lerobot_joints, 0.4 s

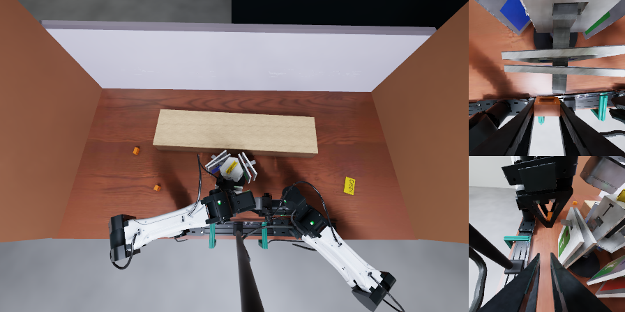R joints 41 25 15 -20 -43 -25, 79 -33 158, 3 93 -37, 100 -1 6, 16. L joints -70 73 64 -79 -11 -64, 92 66 164, 20 3 -98, -13 -99 -5, 32. Camera 23 32 896, 34 -1 -94, 1 -100 1
{"right_j1.pos": 41.1, "right_j2.pos": 24.7, "right_j3.pos": 14.6, "right_j4.pos": -20.3, "right_j5.pos": -43.1, "right_j6.pos": -25.4, "right_grip.pos": 16, "left_j1.pos": -69.7, "left_j2.pos": 73.4, "left_j3.pos": 64.3, "left_j4.pos": -79.0, "left_j5.pos": -10.7, "left_j6.pos": -64.4, "left_grip.pos": 32}

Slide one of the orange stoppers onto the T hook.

{"right_j1.pos": 41.1, "right_j2.pos": 24.7, "right_j3.pos": 14.6, "right_j4.pos": -20.3, "right_j5.pos": -43.0, "right_j6.pos": -25.4, "right_grip.pos": 16, "left_j1.pos": -68.8, "left_j2.pos": 73.3, "left_j3.pos": 66.7, "left_j4.pos": -78.8, "left_j5.pos": -9.9, "left_j6.pos": -63.4, "left_grip.pos": 18}
